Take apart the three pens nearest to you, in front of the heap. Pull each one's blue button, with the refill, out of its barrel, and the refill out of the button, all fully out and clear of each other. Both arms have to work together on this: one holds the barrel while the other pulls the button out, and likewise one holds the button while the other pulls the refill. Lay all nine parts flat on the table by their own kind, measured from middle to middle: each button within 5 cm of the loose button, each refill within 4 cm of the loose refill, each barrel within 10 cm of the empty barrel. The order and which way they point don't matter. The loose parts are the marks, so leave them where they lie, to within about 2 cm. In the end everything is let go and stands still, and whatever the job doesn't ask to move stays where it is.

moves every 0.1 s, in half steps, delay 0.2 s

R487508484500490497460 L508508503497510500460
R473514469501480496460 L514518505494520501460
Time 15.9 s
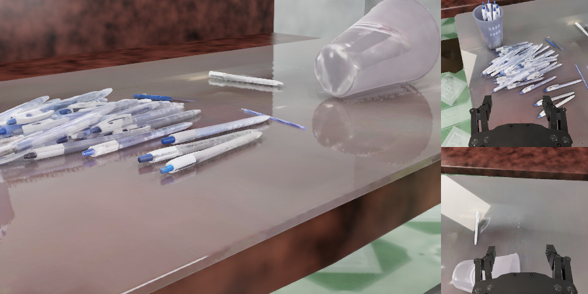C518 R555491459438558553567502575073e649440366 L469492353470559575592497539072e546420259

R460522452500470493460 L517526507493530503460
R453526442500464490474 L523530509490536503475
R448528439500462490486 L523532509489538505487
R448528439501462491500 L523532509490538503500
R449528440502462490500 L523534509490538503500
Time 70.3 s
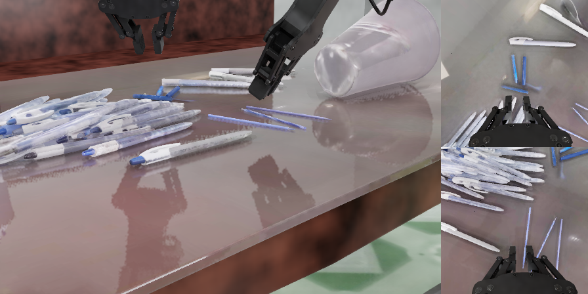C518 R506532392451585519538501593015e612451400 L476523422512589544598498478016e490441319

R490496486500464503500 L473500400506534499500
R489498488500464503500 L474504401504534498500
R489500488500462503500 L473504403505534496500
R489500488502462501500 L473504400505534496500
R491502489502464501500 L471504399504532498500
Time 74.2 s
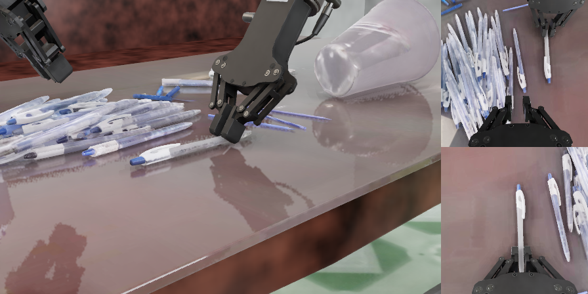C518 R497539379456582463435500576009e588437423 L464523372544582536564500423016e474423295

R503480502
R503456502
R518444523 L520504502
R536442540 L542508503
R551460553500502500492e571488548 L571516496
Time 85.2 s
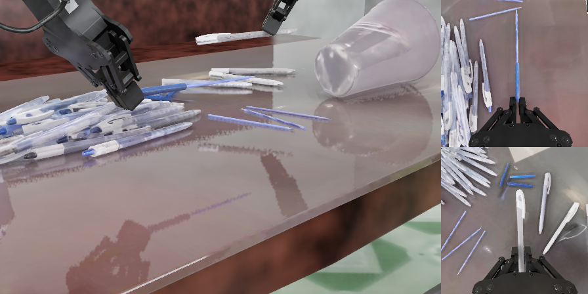C518 R511523435453588504509500600009e617437433 L481528365544582536564500423004e477421286

R498554503498510499492e479520468
R500544497
R501532498
R500520497
R499512494
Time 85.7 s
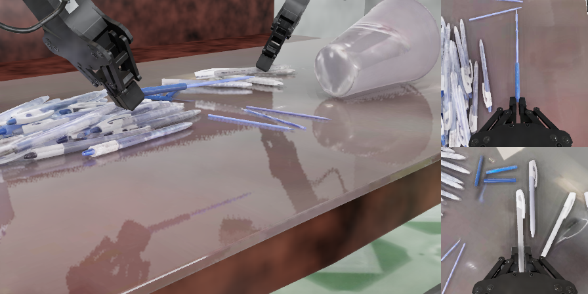C518 R510535438455589509518500598009e612441427 L481528365544582536564500423004e477421286

R498504496
R498500496
R497500493
R497500493
R496498495
R498498496
R498500496
R498500496
R498498496
R498498496
R498500496
R498500496
R498498496
R498500496500500500514
R498500496500500500508
R496498495500500500505
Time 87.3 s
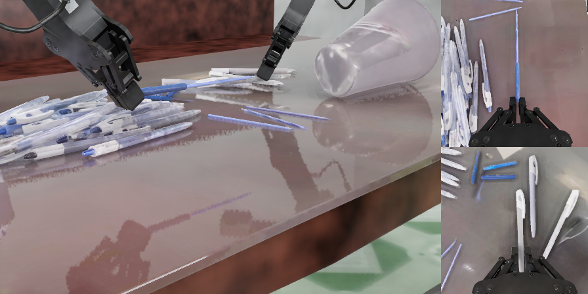C518 R510536437455589509518500598010e612442426 L481528365544582536564500423004e477421286

R499500494
R499500494
R499500494
R497470493497494500500
R497442493498488503500
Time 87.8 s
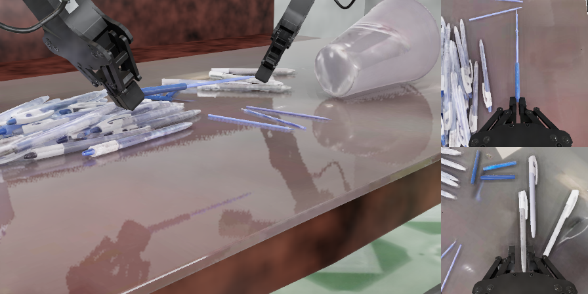C518 R510537437456589509519499598017e612441427 L481528365544582536564500423004e477421286

R488424475498476506500
R484420450498468506500
R476446422500462507500
R476474409500460507500
R480492400498460506500
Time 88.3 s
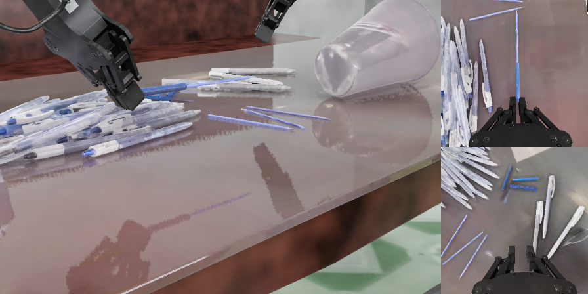C518 R508521428452588498496501600017e614438432 L481528365544582536564500423004e477421286

R475496400497462508500
R476498398498462506500e466502493
R478500399498460506500
R478500399498462506500
R479500405499462504500
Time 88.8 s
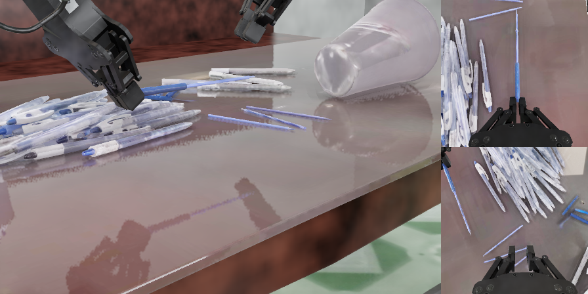C518 R502520401451584478461502592017e607436433 L481528365544582536564500423004e477421286

R481502413498466506500
R482504429499470504500
R491520454500480503500
R493528475500490503500e482508480
R503536492
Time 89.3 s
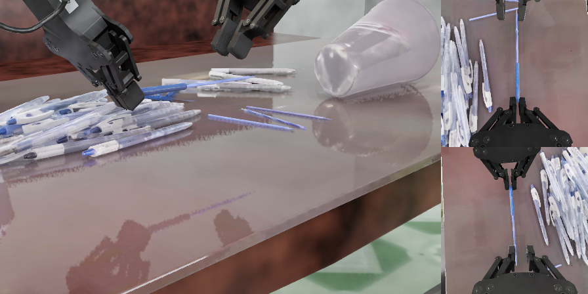C518 R497521381455582464438500578017e597436430 L481528365544582536564500423004e477421286

R503536492
R501522496
R505510496
R502500497
hold
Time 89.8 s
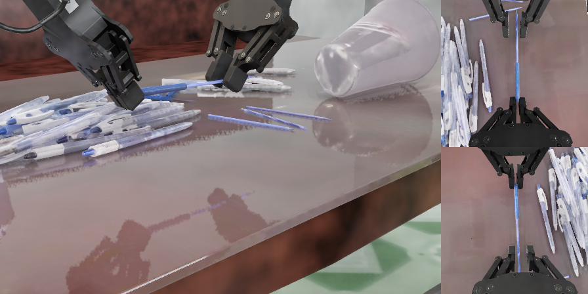C518 R497527380455582464437500578017e595438427 L481528365544582536564500423004e477421286

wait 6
R502500497
R503498495
R502498497500500500483
R503500500500500500483
R502502501501500498493
hold
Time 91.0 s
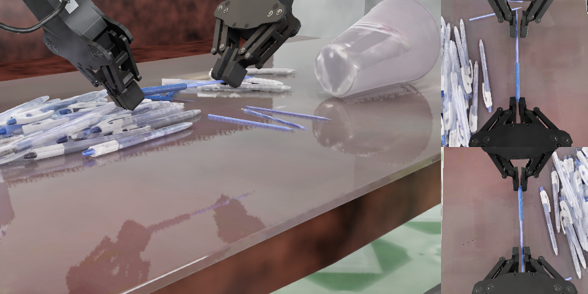C518 R497527379455582463436500577002e595438427 L481528365544582536564500423004e477421286

hold
hold
R508502506
R513502509
R523502519
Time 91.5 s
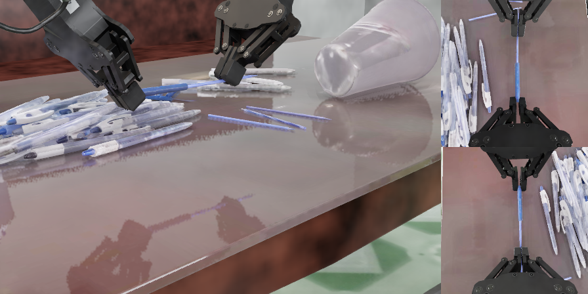C518 R498527379456582464436500577002e596437428 L481528365544582536564499423004e477421286

R527502524
R528502527
R529500525
R516498516
R503498507
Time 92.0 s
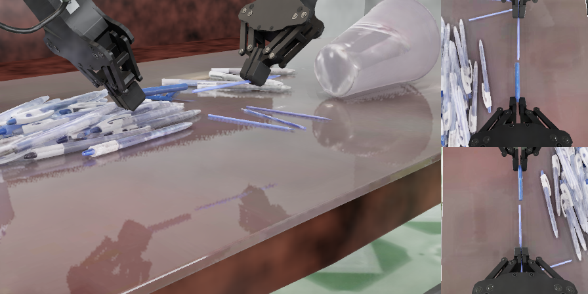C518 R505528385456582464436500577002e600437431 L481528365544582536564499423004e477421286

R496496499
R496496499
R496496499
R497496500
hold
hold
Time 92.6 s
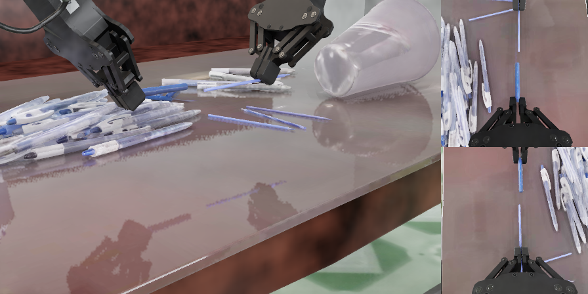C518 R506528385456582464436500577002e603437432 L481528365544582536564499423004e477421286

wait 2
R501500506500510500499
R506500509500522500499
R513500506498532499499
R515500506497536498499
R515500506497538498499
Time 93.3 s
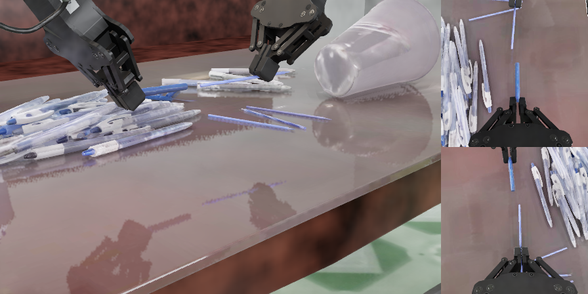C518 R506528388451582471448499585002e607439430 L481528365544582536564499423004e477421286

R514500508497540498499
R514498505497540498499
R515500506497540498499
R515500506497540498499 L501498520499492502497
R517500507498540496499 L504494539498482506497
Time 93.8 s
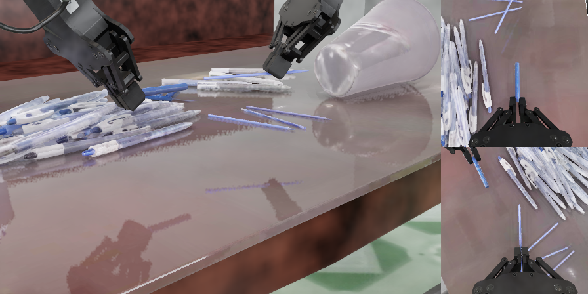C518 R509527391445583489481500598002e617445420 L481528365544582536564499423004e478422286

R515498503497538498499 L511488564498472506497
R515500503497538498499 L515486572497468505497
R515502506497540498499e521518422 L517488580497466508497
R513500506498540499499e516516418 L519490584497466508497
R517504507497542498499 L522492591497466508497
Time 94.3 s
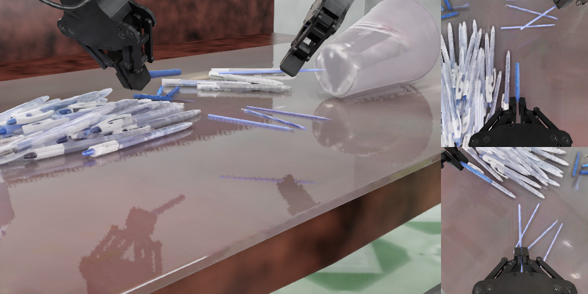C518 R513527394447584509517501599002e623449405 L480526380527586543582503443004e480425288

R517504507497540498499 L518494596497464508497
R517508507497540498499 L519492601498466506497
R510508502498524499499e495502472 L515494562500482503497e530538538
R505506496498506499499e495500507 L508496523e514516512
Re497500522 L498504496e503502500
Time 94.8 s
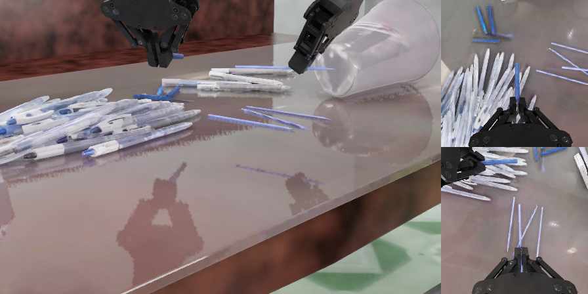C518 R516528396453585524548501588002e625452391 L484524402509588546594507467004e486436297

R505504506501516498499 L506504536496484502497
R507504505501516498499e493502493 L506502536496484502497e521524532
R505504493496506499499e496500509 L514494525e511512515
Re497500522 Le500500500
R505508506501516498499 L505502538498484503497
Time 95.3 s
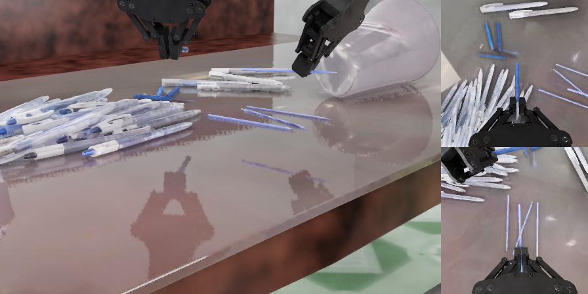C518 R517528397456585527554501584002e623452391 L484524407504589545596508474004e490440302

R505508503501516498499e489502495 L505502538498484503497e524522536
R503506495498506499499e494500513 L514496525e512510518
Re496498524 L498504499e499500502
R505508506500516500499 L502504538497484505497
R507508505500516500499e489502495 L504502539497484505497e527520541
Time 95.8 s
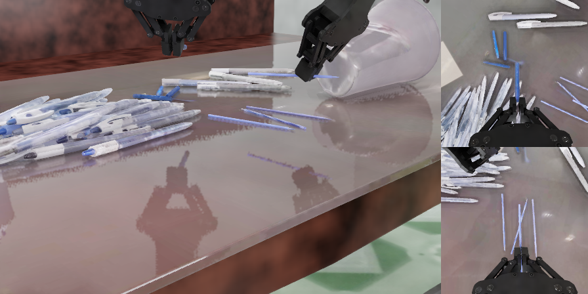C518 R517529398458585531560501580002e621452393 L485525412500590545598510481004e494443308

R507524497498514499499 L519508550500486500497
R508540503500518497499 L503526548497478505497
R506540502500512497499 L511540544499484502497
R504534501 L508552523498492499497
R504524501 L499548502
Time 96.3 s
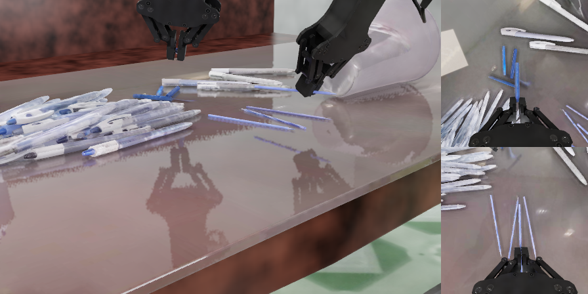C518 R518535399463586536571501571002e618452391 L486529424489590542599513497004e501447318

R500512500 L503532500
R498504499 L500520500
Re495500514 L503512500
Re495500514 L502506501
hold
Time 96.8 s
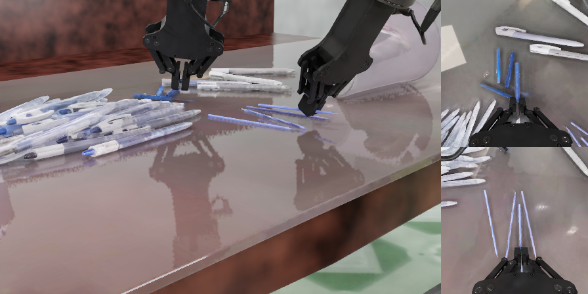C518 R519538398464586536571501570002e617452391 L486537424488591541599513499004e504448323

hold
hold
hold
R502500501500500500514 L502500501500500500514
R500500500500500500509 L502500501500500500508
R500500500500500500505
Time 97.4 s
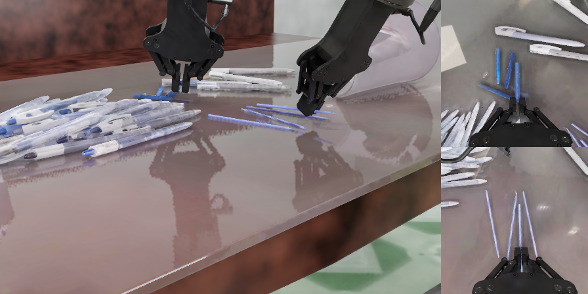C518 R519539399464586536571500570004e616452392 L486537424488591541599513499006e505448323

hold
hold
hold
R498470499 L501470498
R498470499e506500509 L500470500e496500488
R498458496 L499456502
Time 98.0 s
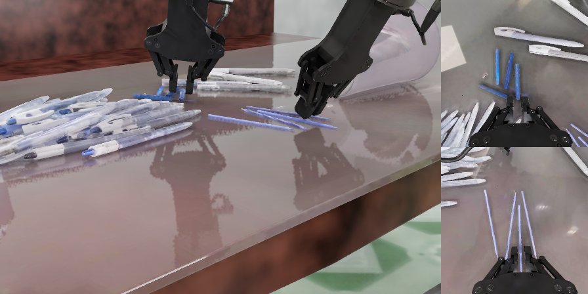C518 R519537399464586537571499570010e618452394 L486535424488591540599513499012e504448322

R514432500502488501500 L495430479503502500500
R522406501501474506500 L487402469508504496500
R534424500501466508500 L475418438512508494500
R536444498501464508500 L465436417516512492500
R539460500503462507500 L460462396517512490500
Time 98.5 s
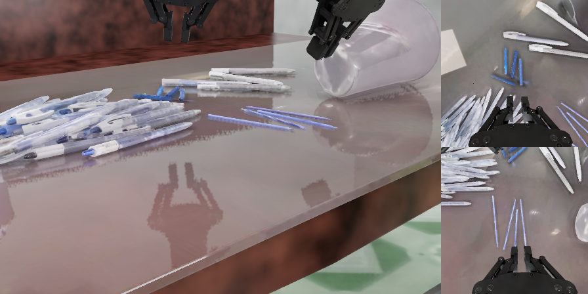C518 R523520399456584531560501580010e628449402 L484517419492588546599511496012e499444309

R535464505504462508500 L458472392518512488500
R538470505504462505500 L461478389515512489500
R539470503503462507500 L458478392516512492500
R538470505504462508500 L467484415512510494500
R541474504505462506500 L476492434506508495500
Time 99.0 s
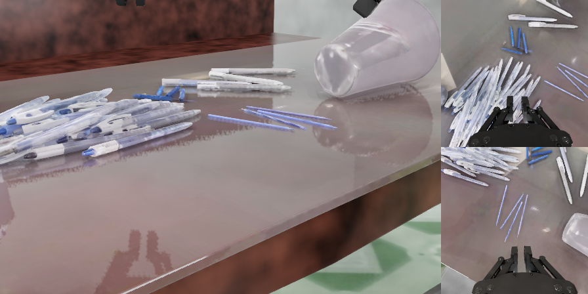C518 R533512399443581515528503596010e644439418 L474508394508578561599502485012e491432283

R538474502503462507500 L490498466
R538474505503464507500 L494504484
R530478506504474505500
R520486502503482502500
R508492499502490501500
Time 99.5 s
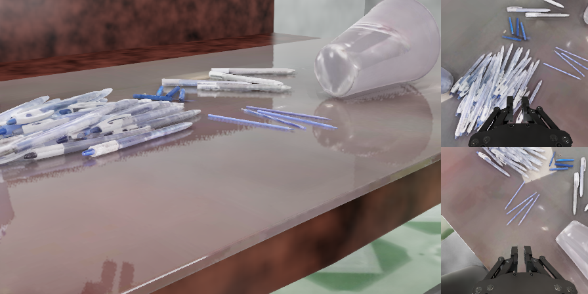C518 R543506400436577498497500600010e653425431 L471507386512576563598500481012e489424275

R502496501
hold
hold
hold
hold
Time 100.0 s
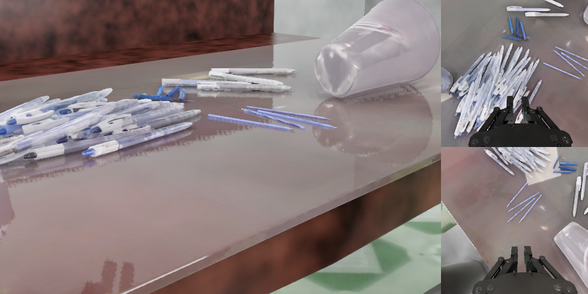C518 R544504400436577496493500600010e654422433 L471507386512577563598500481012e489424275

hold
hold
hold
hold
hold
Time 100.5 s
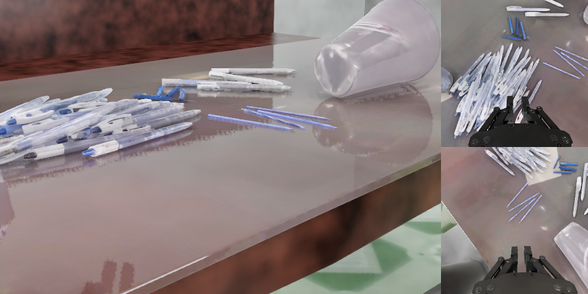C518 R544504400436577495493500600010e654422433 L471507386512577563598500481012e489424275

hold
hold
hold
hold
hold
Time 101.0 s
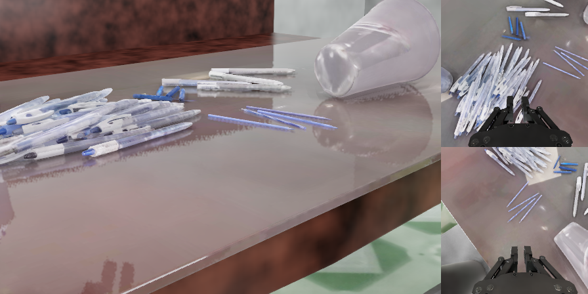C518 R544504400436577495492500600010e654422433 L471507386512577563598500481012e489424275

done
